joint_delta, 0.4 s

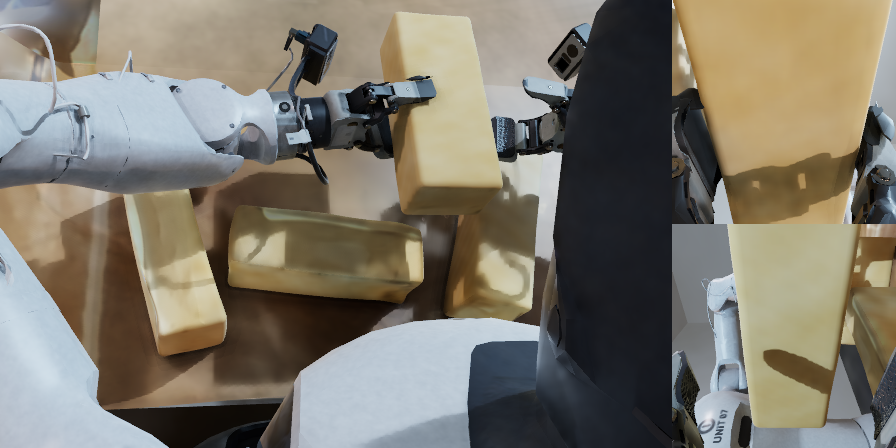R joints -152 29 126 -92 99 -36 56, 425 -161 225, 18 98 -1, 1 -1 -100, 109. L joints -13 -56 38 -96 -90 -38 -20, 424 -55 220, 17 -99 -1, 0 -1 100, 82. Camera 11 200 847, 39 -21 -90, -8 -98 20

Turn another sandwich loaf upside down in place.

R500500500500500500500501 L499500497500498499498459
